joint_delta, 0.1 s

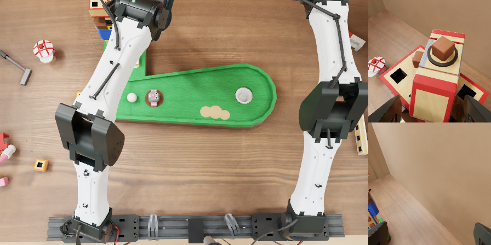R joints -2 140 136 -12 -58 -3, 633 -134 310, 55 82 -13, 81 -57 -17, 74. L joints -22 126 127 -58 -53 -47, 530 190 264, 60 62 -51, 70 -71 -4, 56. Camera 32 22 907, 28 1 -96, -1 -100 -1

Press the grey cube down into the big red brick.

R485388291594605525514 L469504562446487460501
